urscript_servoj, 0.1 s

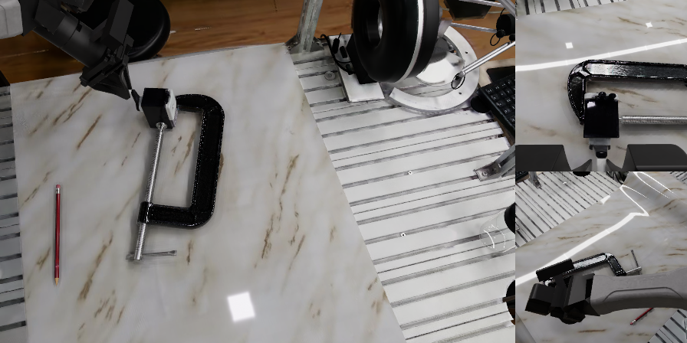R joints 43 128 107 -47 39 51, 418 273 89, 64 -27 -72, -31 -95 8, 15. Camera 482 -291 819, 17 42 -89, 96 -25 7
servoj([0.7421, 2.2318, 1.8660, -0.8189, 0.6832, 0.8871])
rq_move(203)

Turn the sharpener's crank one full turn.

servoj([0.7325, 2.2203, 1.8586, -0.8439, 0.6761, 0.8786])
rq_move(204)
